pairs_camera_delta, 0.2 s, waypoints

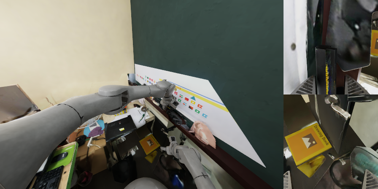R 251 514 778, -1 48 88, 100 -3 3, 119. L 242 124 775, 25 51 82, -73 66 -19, 48. Base. Camera 820, -1 -86 -51

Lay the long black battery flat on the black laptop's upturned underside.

R: position x=+0 y=+0 z=+0 grip=-1 | L: rotation rx=-0.3 ry=+0.0 rz=+0.1 | base forward=+0 left=+0 turn_left=+0.1
